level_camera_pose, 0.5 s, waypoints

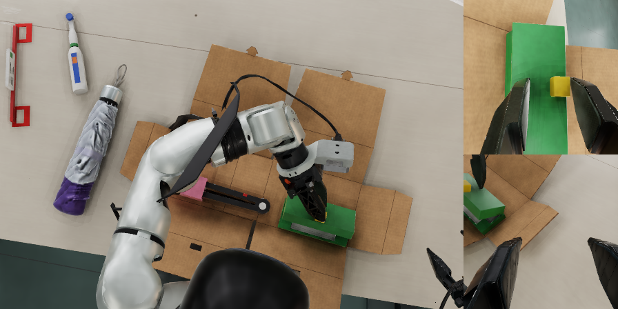R 321 795 39, -36 58 73, 90 0 44, 56. L 145 860 102, 48 57 -67, -20 -68 -71, 34. Camera 922, 0 98 22, 100 0 0
R580699260464558573590500544056 L536715275548557433480432429034

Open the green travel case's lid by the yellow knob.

R580699260464558573590499544056 L537711279549559436479437426034
